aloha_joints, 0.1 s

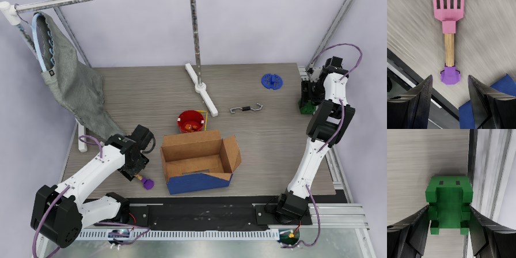R joints -23 142 129 -58 -7 -21, 488 -507 41, 35 -1 -94, -3 -100 0, 52. L joints -27 64 42 -65 -20 -80, 154 251 74, 20 27 -94, 80 -60 -1, 47. Camera -175 17 950, 51 1 -86, -1 -100 -2
[-0.472, 1.117, 0.741, -1.141, -0.344, -1.400, 0.54, -0.406, 2.482, 2.249, -1.012, -0.130, -0.358, 0.59]

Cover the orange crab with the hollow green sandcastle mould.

[-0.472, 1.117, 0.741, -1.141, -0.344, -1.400, 0.53, -0.412, 2.279, 2.130, -0.940, -0.178, -0.458, 0.13]
